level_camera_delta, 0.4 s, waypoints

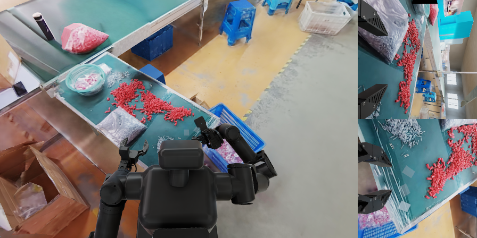R 137 1093 593, -21 84 50, 85 -9 51, 58. L -239 1082 570, 10 28 95, 99 2 -11, 108. Camera 1196, 1 84 55, 100 -1 0

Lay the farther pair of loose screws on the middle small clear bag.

R460515512487486489481
